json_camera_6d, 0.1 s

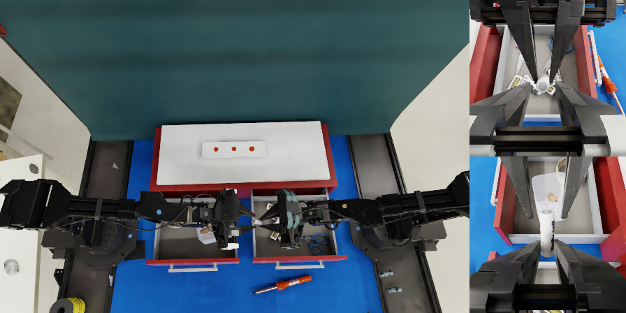R 79 187 796, -82 25 52, -2 -91 40, 12. L 48 178 774, 86 19 48, 3 91 -41, 25. Camera 1012, 0 -41 -91
{"right": {"position": [0.079, 0.187, 0.796], "rotation": [-0.577, -0.319, -0.752, -0.023, -0.914, 0.405], "gripper": 0.012}, "left": {"position": [0.048, 0.178, 0.774], "rotation": [0.513, -0.362, -0.778, 0.028, 0.913, -0.406], "gripper": 0.025}}

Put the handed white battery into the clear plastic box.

{"right": {"position": [0.079, 0.187, 0.796], "rotation": [-0.576, -0.319, -0.753, -0.022, -0.914, 0.404], "gripper": 0.006}, "left": {"position": [0.056, 0.180, 0.780], "rotation": [0.519, -0.363, -0.774, 0.030, 0.912, -0.409], "gripper": 0.025}}
